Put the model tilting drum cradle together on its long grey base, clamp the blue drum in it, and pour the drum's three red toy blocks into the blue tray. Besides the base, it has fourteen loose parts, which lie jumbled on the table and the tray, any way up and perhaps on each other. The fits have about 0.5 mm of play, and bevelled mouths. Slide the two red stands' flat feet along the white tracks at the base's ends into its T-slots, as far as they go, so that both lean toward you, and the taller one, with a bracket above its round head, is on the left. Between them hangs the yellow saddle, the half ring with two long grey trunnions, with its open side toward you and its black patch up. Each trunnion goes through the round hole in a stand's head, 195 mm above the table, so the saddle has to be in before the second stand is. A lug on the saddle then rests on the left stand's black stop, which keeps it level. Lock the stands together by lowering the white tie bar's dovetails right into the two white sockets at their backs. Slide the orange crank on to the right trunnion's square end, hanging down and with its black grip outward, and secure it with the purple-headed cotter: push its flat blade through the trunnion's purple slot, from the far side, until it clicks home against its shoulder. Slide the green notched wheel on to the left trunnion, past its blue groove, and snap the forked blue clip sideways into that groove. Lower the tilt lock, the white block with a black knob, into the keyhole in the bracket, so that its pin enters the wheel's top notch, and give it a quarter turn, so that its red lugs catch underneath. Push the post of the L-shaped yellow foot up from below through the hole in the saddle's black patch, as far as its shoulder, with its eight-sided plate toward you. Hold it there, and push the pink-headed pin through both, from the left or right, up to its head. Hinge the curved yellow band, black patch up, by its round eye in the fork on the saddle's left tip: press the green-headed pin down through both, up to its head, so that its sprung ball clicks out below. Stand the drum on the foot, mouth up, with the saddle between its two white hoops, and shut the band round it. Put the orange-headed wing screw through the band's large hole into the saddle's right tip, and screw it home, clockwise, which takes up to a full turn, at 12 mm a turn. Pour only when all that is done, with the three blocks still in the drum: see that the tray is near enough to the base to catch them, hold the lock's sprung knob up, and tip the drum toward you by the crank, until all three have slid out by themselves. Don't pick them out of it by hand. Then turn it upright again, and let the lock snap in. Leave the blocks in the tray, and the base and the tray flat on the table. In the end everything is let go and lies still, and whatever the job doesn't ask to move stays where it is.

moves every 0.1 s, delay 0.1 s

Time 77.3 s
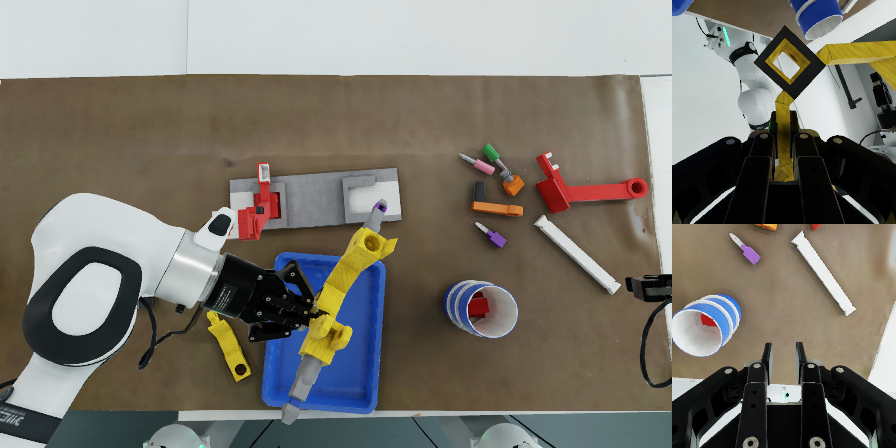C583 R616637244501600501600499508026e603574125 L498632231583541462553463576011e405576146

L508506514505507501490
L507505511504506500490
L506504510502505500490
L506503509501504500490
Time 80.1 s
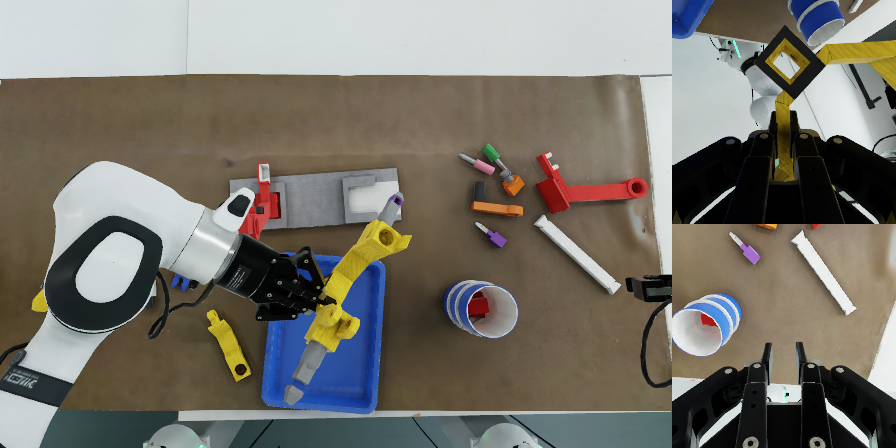C583 R616637244500600501600499508026e603574125 L500634235579544457560460569011e407578154

L502503506505502501490
L503506510509506503490
L505511519516511505490
L508513527520516506490
L513519539526522508490
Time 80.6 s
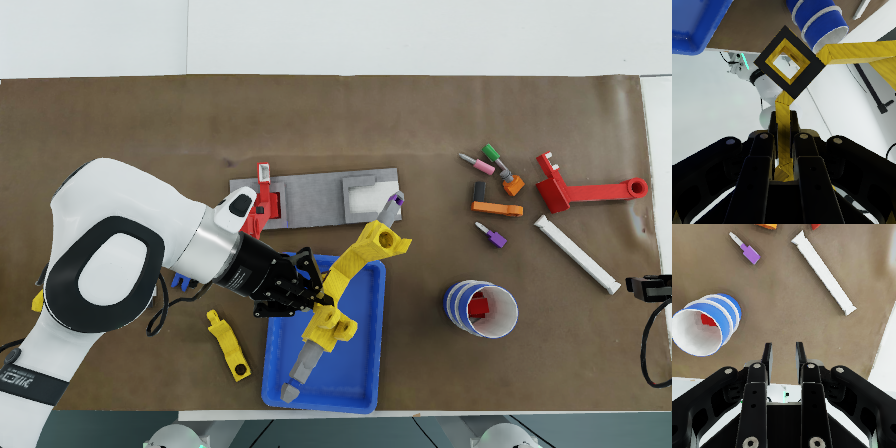C583 R616637244500600501600499508026e603574125 L498637236574552458566455561011e407578155

L516525547529526509490
L520529554532529510490
L521530557533530510490
L521530557533530510490
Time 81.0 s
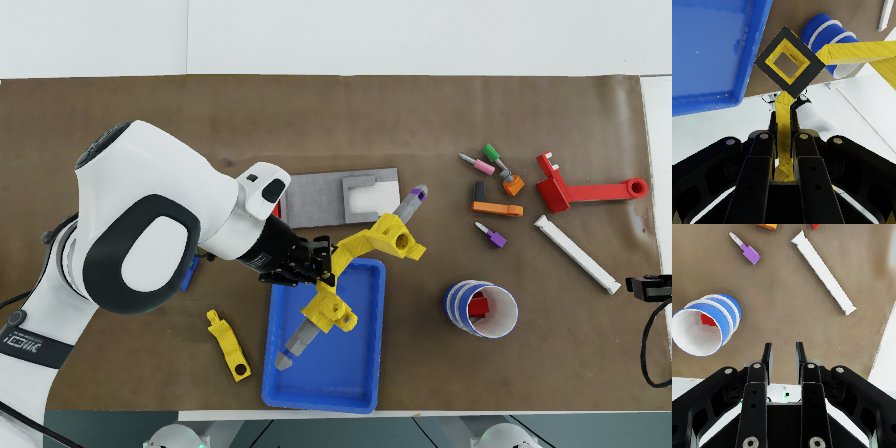C583 R616637244500600501600499508026e603574125 L499643246556573461583451526011e411581163

L521530557534530510490
L520529555534530510490
L519529554534530510490
L518528550532529510490
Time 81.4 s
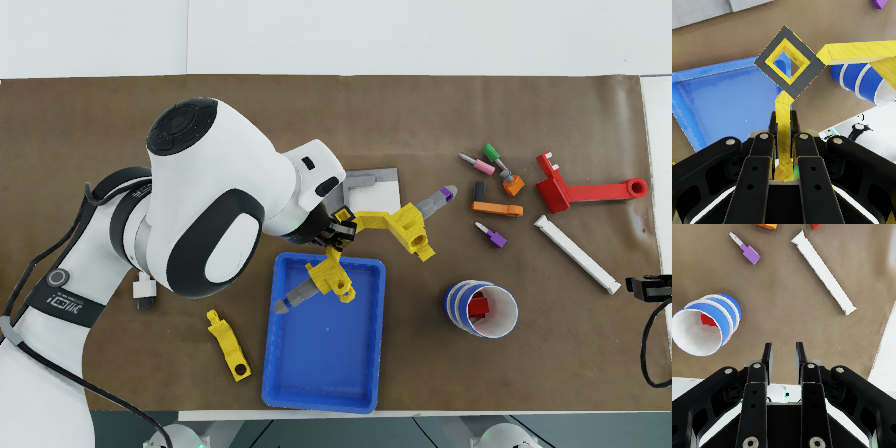C583 R616637244500600501600499508026e603574125 L502652261536591478590460482011e417586172

L517527546530527510490
L515524541526523508490
L513522536523521507490
L508520530519518506490
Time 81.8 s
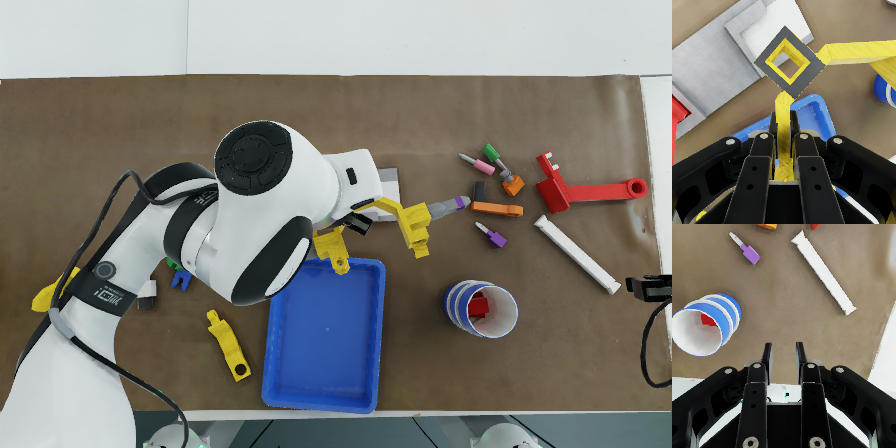C583 R616637244500600501600499508026e603574125 L505658273523597501584481449011e421588174

L504520525516515506490
L498517519513512505490
L493515515510509504490
L491512510507506503490
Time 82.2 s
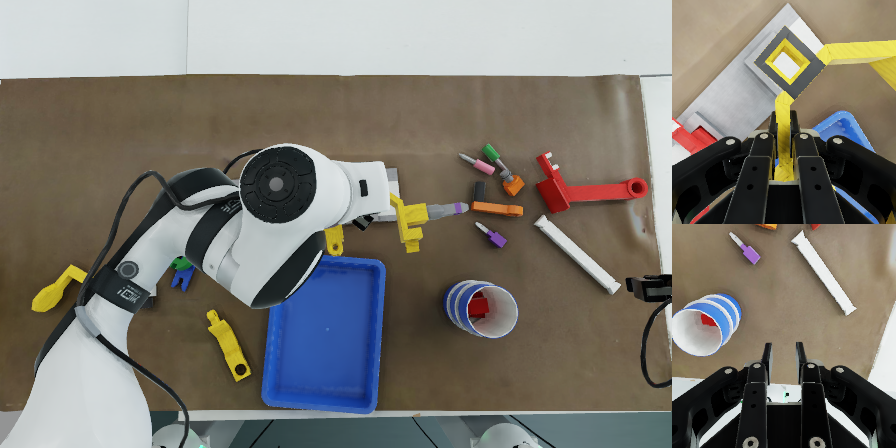C583 R616637244500600501600499508026e603574125 L505662280519597514576494436011e422589174

L489509506505504503490
L489505503503503502490
L490503501503502502490
L493502501
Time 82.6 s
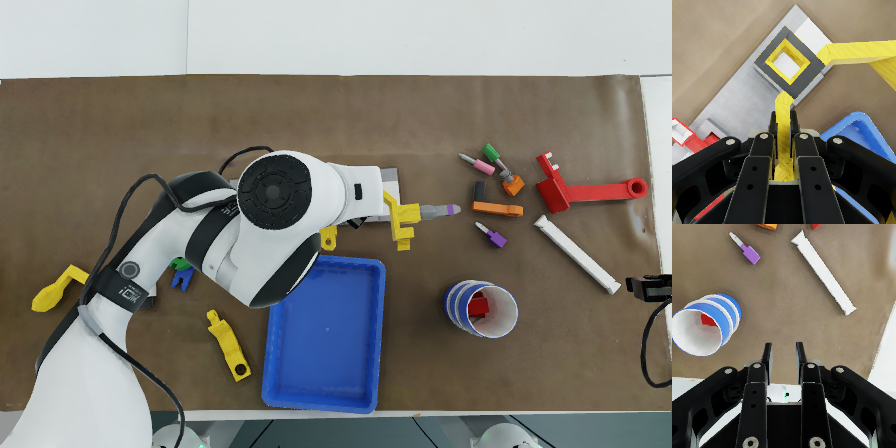C583 R616637244500600501600499508026e603574125 L503664282518597517574498433011e421588174

L496503501
L497504501
L498504502
L498504502
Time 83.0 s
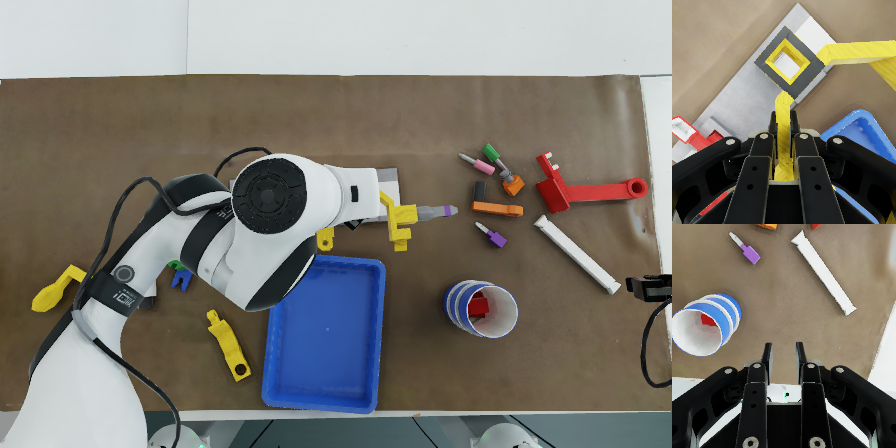C583 R616637244500600501600499508026e603574125 L502663282518597517574499432011e421588173

L499504501
L500502501
hold
hold
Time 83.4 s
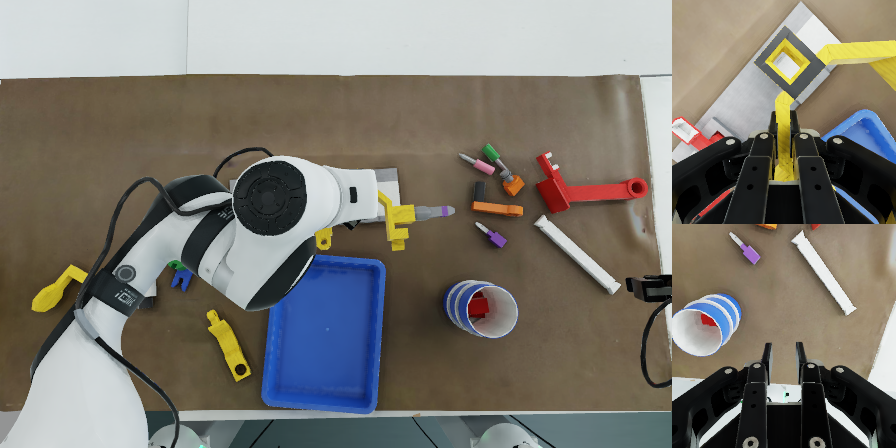C583 R616637244500600501600499508026e603574125 L501664282517597518573500432011e421588173

hold
hold
hold
hold
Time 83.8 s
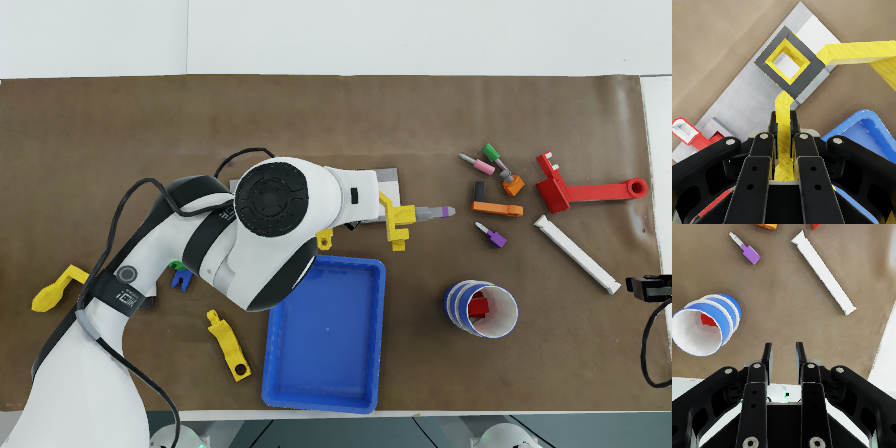C583 R616637244500600501600499508026e603574125 L502664282517597518573500432011e421587173

hold
L497499500502500500490
L495498500504500500490
L492498499506500500490
L491498497505500500490
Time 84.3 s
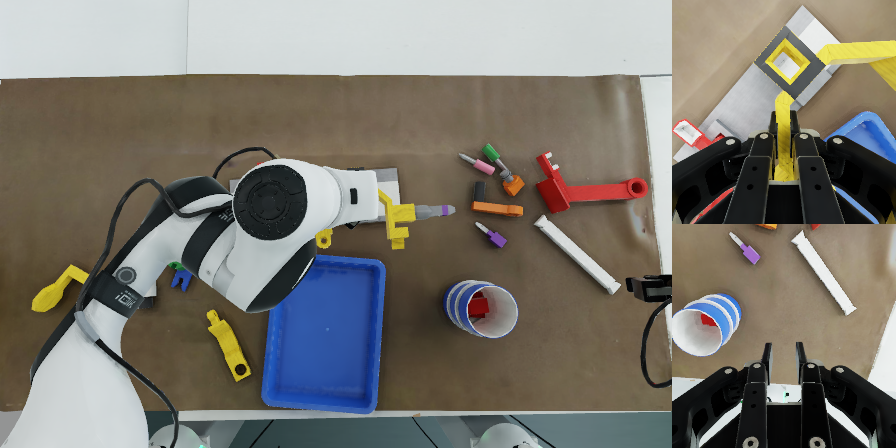C583 R616637244500600501600499508026e603574125 L501664283517596521573502432011e420587172

L489499495503500501490
L489499495
L489500496
L490501497
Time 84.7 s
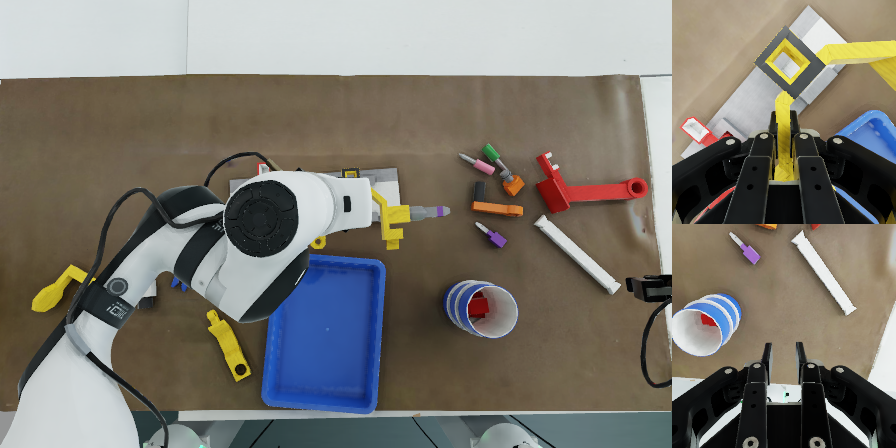C583 R616637244500600501600499508026e603574125 L499663282516596524573505432011e419585169

L489502498
L490502498
L489501498
L489500498
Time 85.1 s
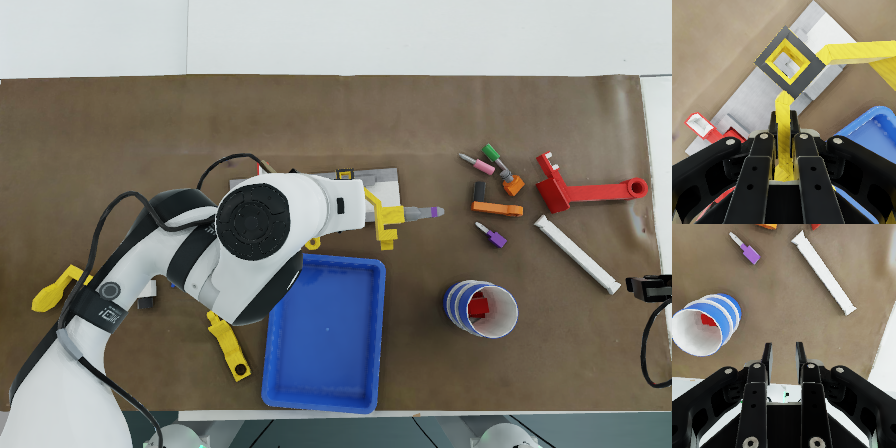C583 R616637244500600501600499508026e603574125 L496663282516596525573506432011e418585168

L489500498
L489500498
L487499498
L487499498
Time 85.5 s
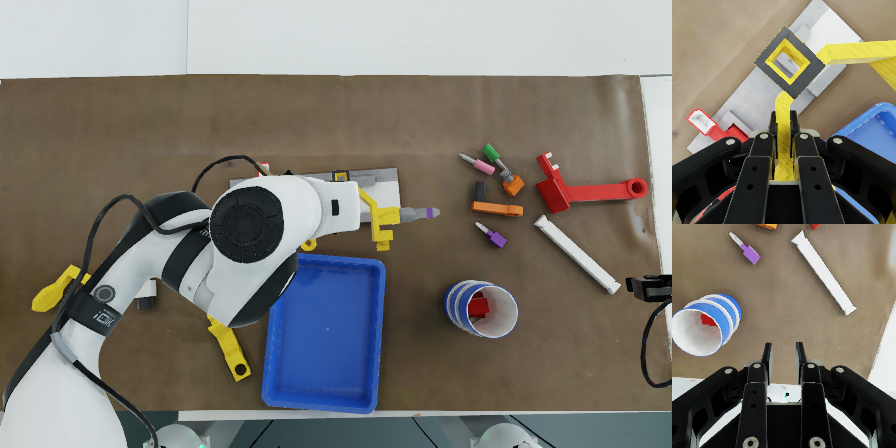C583 R616637244500600501600499508026e603574125 L494664282515596525573506432011e418584167

L487498498
L488498498
L490498498
L490498498
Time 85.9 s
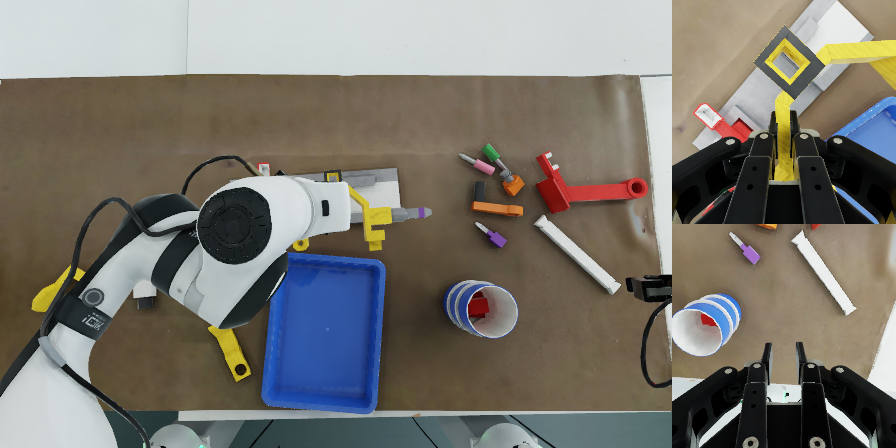C583 R616637244500600501600499508026e603574125 L490664282514596525573507432011e416583166

L490498498
L491498498500500497490
L491498497500500497490
L491498497499500497490
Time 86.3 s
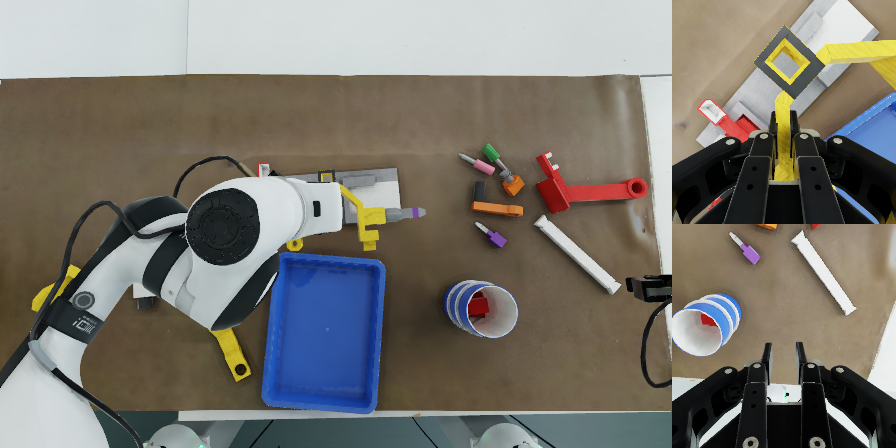C583 R616637244500600501600499508026e603574125 L488664282514596525573507432011e415582165

L491498497
L491498497
L491499498
L491499497
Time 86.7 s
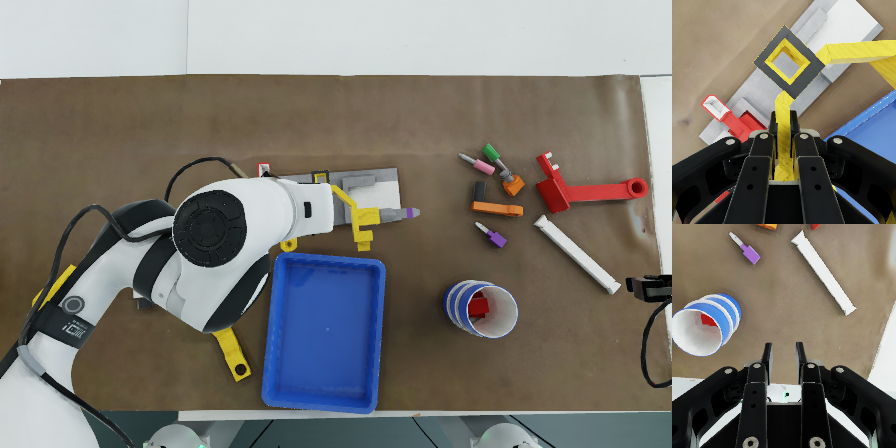C583 R616637244500600501600499508026e603574125 L485664281514596525573507432011e414582164

L491499497
L490498498
L490498498
L490498498
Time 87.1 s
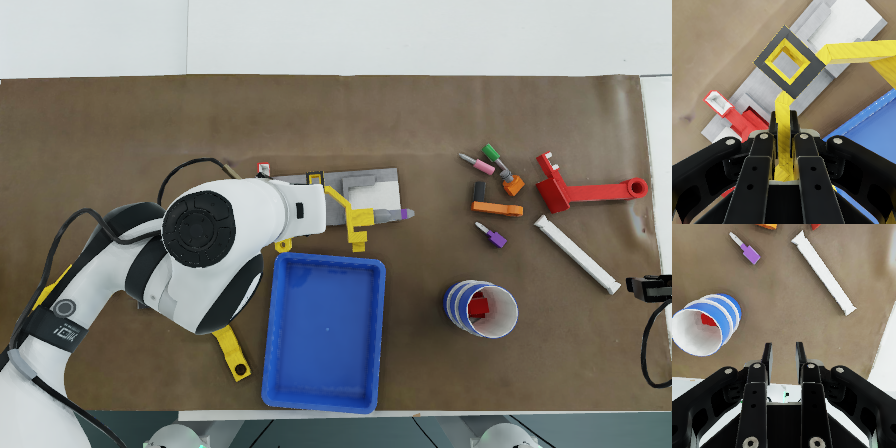C583 R616637244500600501600499508026e603574125 L482664281514596525573507432011e414581162

L491499498
L492499499
L491499499
L491499500
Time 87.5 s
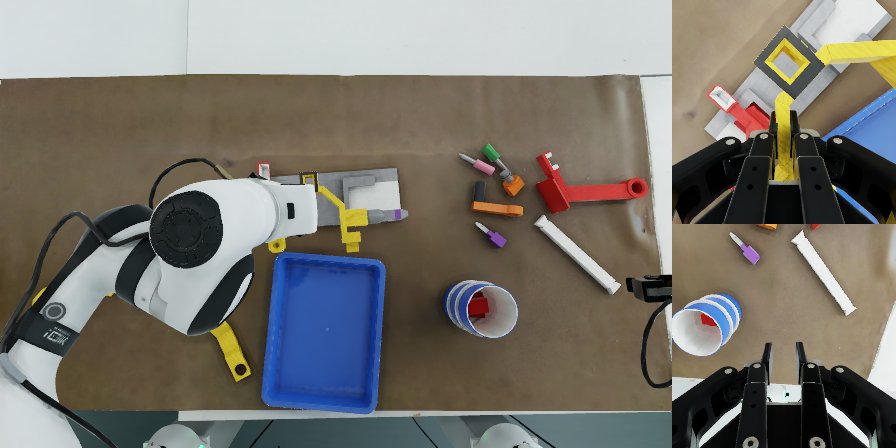C583 R616637244501600501600499508026e603574125 L480664281514596525573507432011e413581161

L491499501499500499490
L490500502
L487501503
L485501503
L500500500500500500490
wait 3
R504506505499504502534
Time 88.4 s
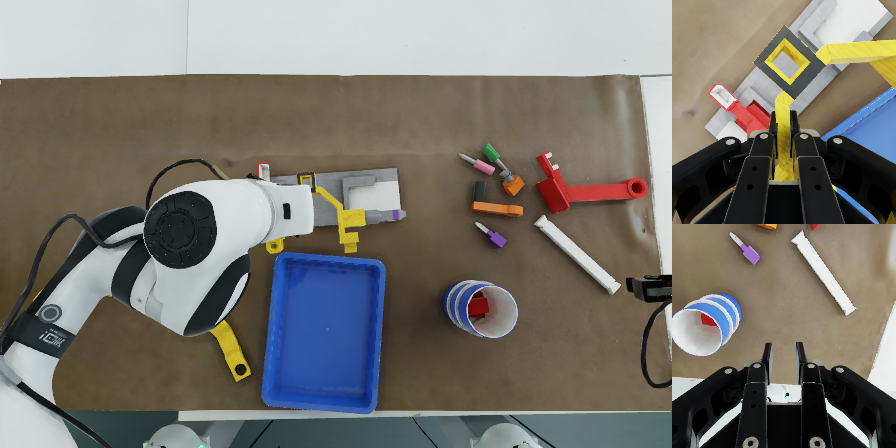C583 R616637244500600501600499508026e603574125 L479664281515596525573506432011e412580161

R507512510498509504534
R514522520496518507533
R518533531494525509520
R523545545492533512507
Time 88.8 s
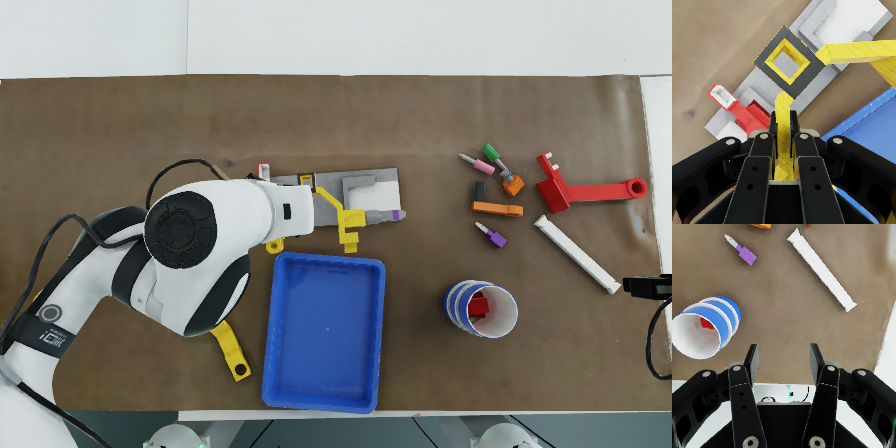C583 R618639244498600499600502500056e604574128 L479664281515596525573506432011e412580161

R528552557490539514500
R533557565489543515500
R536559569487546515500
R537559571486546515500
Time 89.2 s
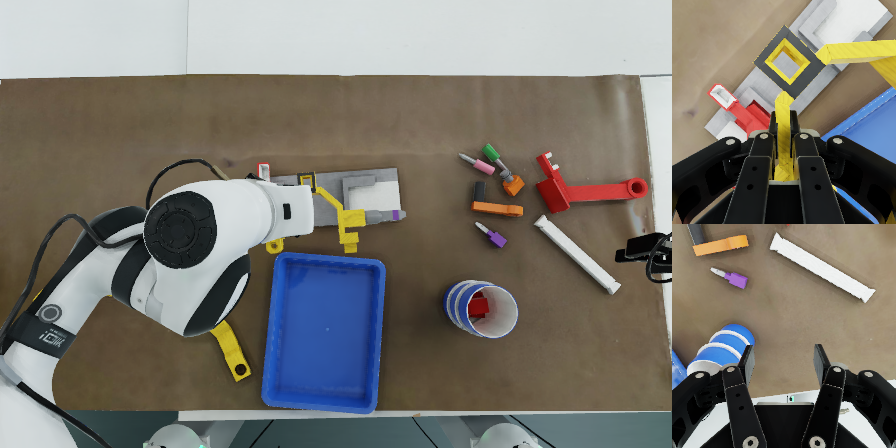C583 R626652254484599493592512464060e608574144 L479664281515596525573506432011e412580161

R536559571485546514500
R535557569484545514500
R534556566483545514500
R532552561483541513500
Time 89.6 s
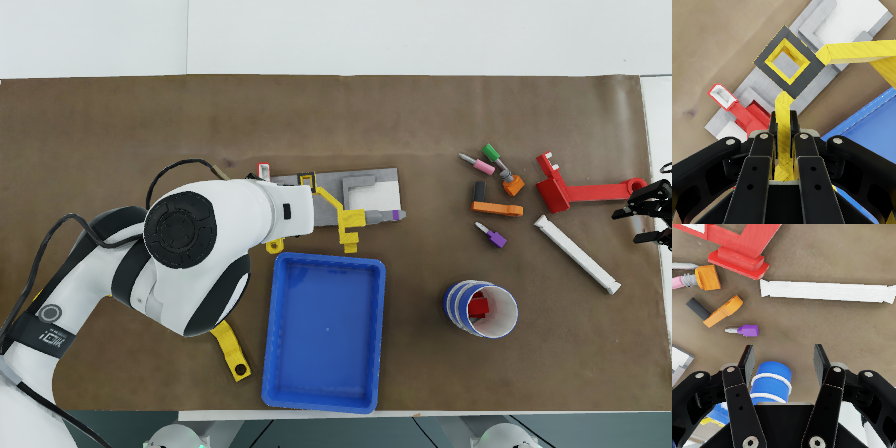C583 R637669271468594490565515425060e616581168 L479664281515596525573506432011e412580161

R531549557483538513500
R526544552485533511500
R523541547486530511500
R516537539489524509500
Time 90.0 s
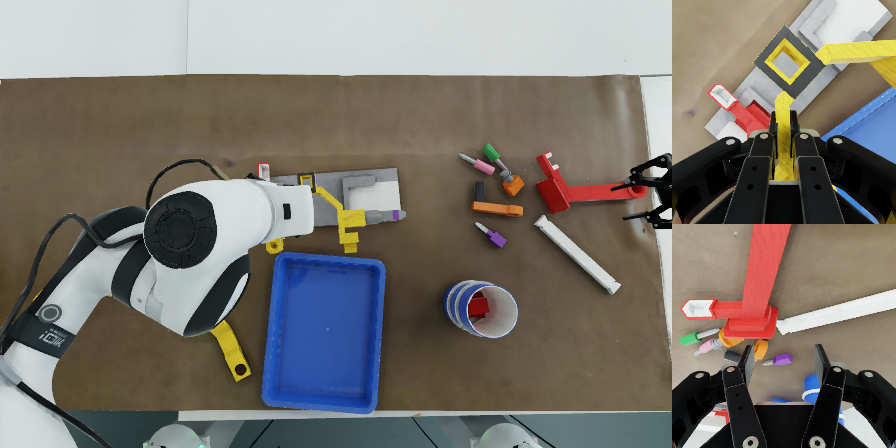C583 R645682284455589491532506405060e625593186 L479664281515596525573506432011e412580161

R510535533491520508500
R503531525493514506500
R497527519495510505500
R495521514497507504500
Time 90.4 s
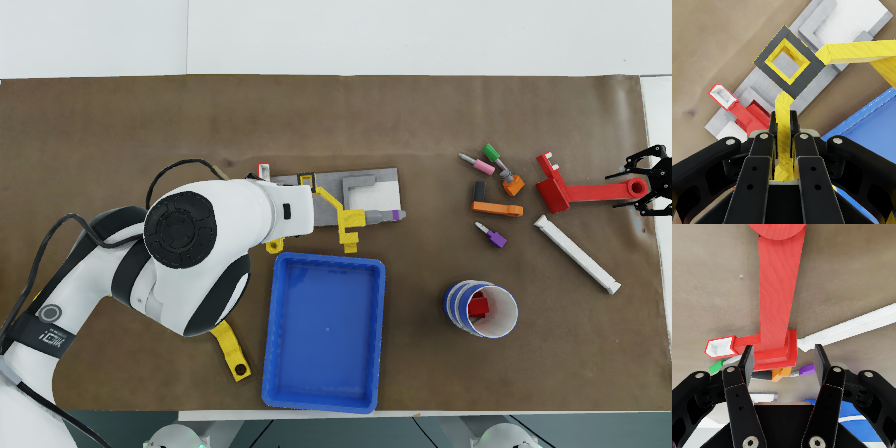C583 R648691291449585492515500401060e630602194 L479664281515596525573506432011e412580161

R494517512498506503500
R494514511499506503500
R494514511499505503500
R495514511499505502500
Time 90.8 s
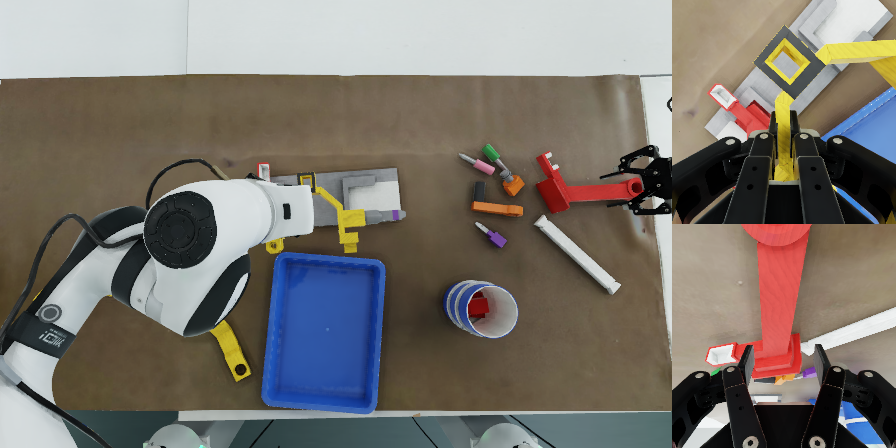C583 R648694291448585491513498401060e630604195 L479664281515596525573506432011e412580161

R496514510499505502500
R496513510499505502500
R497513510499505502500
R497512510500504502500
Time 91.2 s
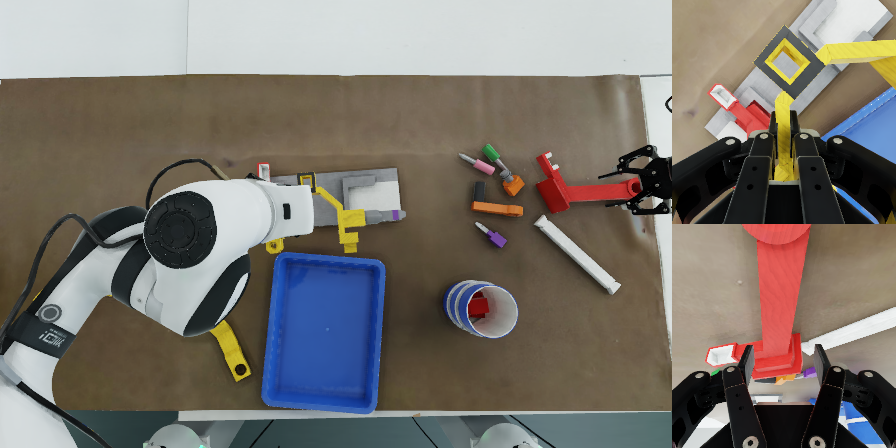C583 R647694291447585491513497401060e630604196 L479664281515596525573506432011e412580161

R497512510500504502500
R498511510500504502500
R499508508
R501504506
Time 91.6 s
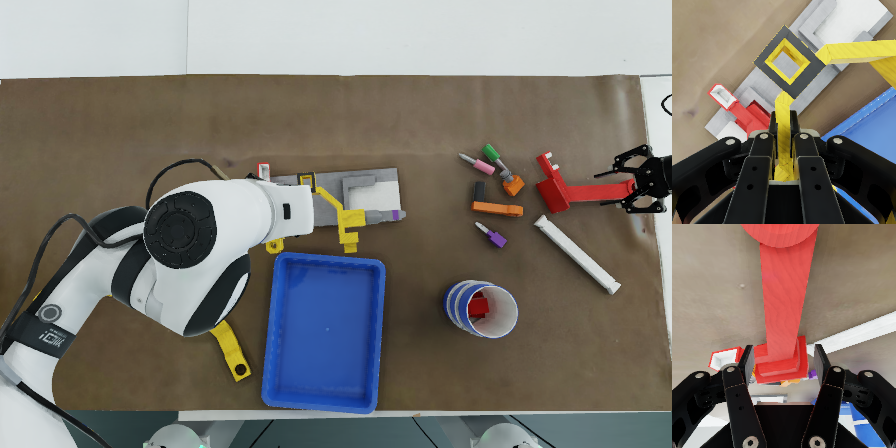C583 R646697293446584492510497401060e630605197 L479664281515596525573506432011e412580161

R502499504
R502497502
R501496500
R501497499
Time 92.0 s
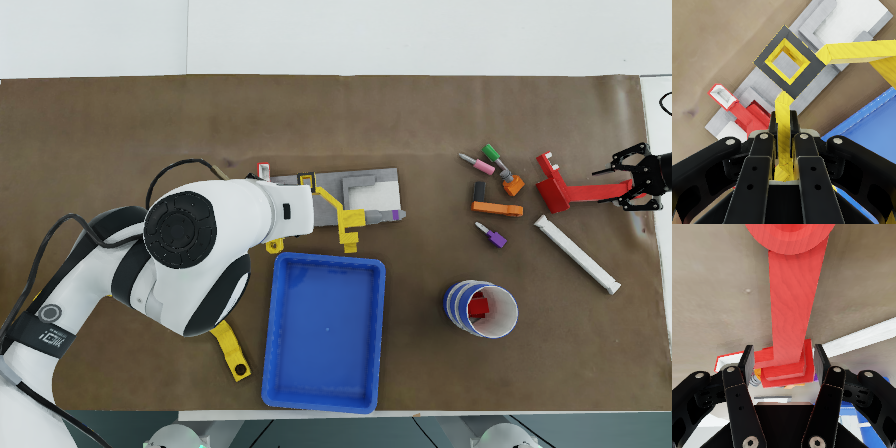C583 R646698295446584493509497400060e631606197 L479664281515596525573506432011e412580161

R500499498
R499499497
R498500497
R498500497
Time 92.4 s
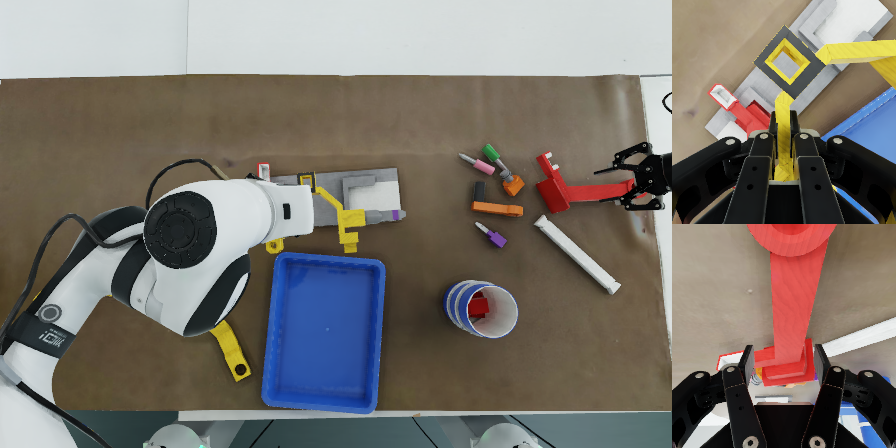C583 R647697295445584494508498400060e631606197 L479664281515596525573506432011e412580161

R499500497
R499500497
R499500497
R499500497
R500500498
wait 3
R499503498
R497506497
R495509497
R494511497
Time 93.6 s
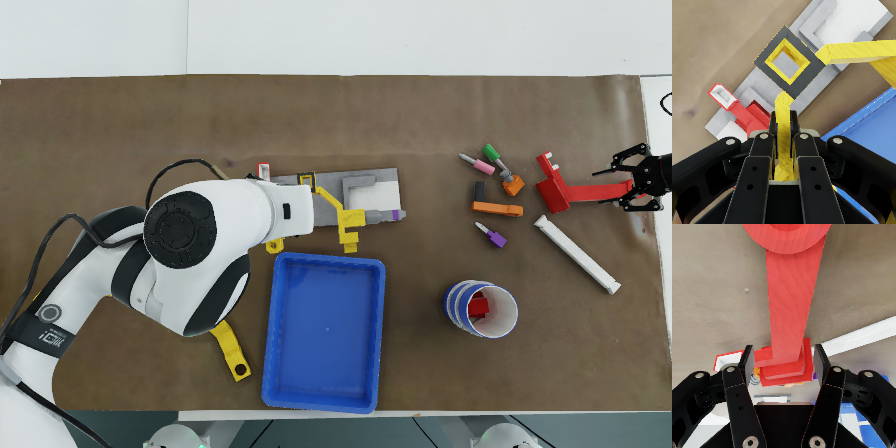C583 R646698294445583493509497400060e631606197 L479664281515596525573506432011e412580161

R493511499
R493512501
R492512503
R492512503502500498500
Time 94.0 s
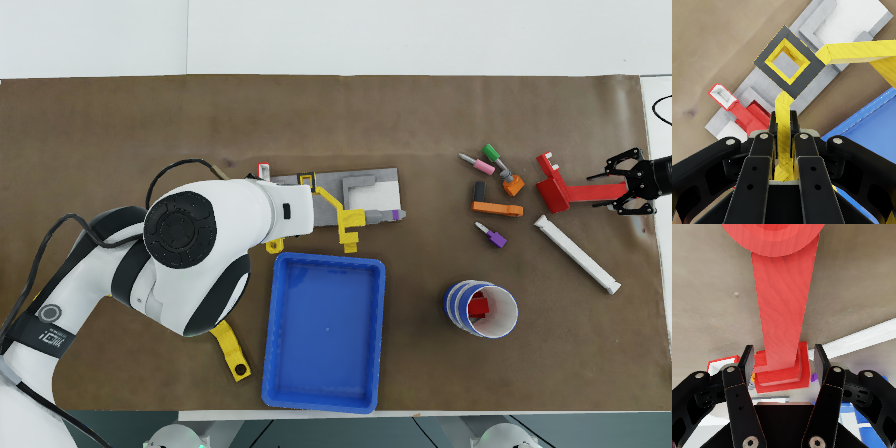C583 R645701292444582491509495400060e631606197 L479664281515596525573506432011e412580161

R492512503503500498500
R492511503503500498500
R491511503503500498500
R491510502503500499500
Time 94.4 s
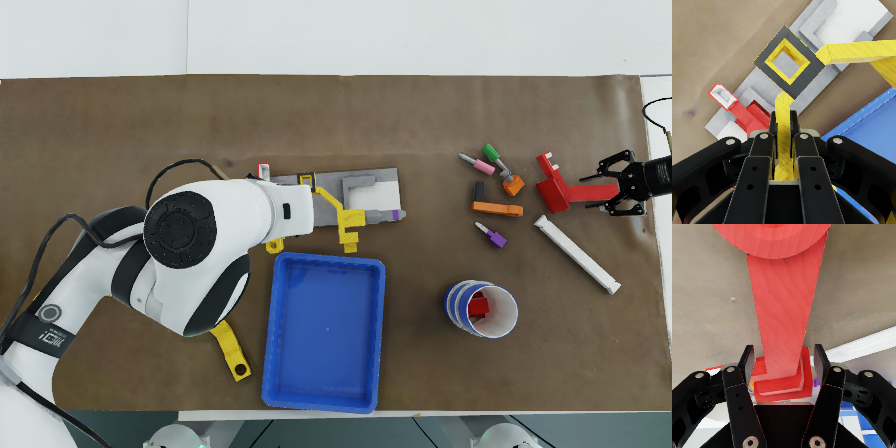C583 R643704292445583491508495400060e630606198 L479664281515596525573506432011e412580161

R492509502503499499500
R493508502503499499500
R495507502503499498500
R496505503503499498500
